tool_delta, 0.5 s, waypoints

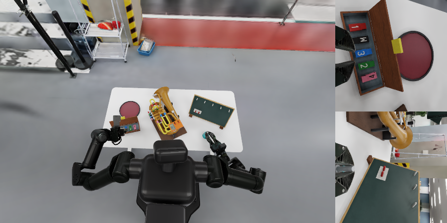R 317 1337 510, -37 17 91, 93 -1 38, 10. L -359 1299 527, 0 86 50, 100 0 0, 19. Camera 1415, -1 88 47, 100 1 0

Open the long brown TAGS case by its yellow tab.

R489499502500500500490 L500500500500500500501
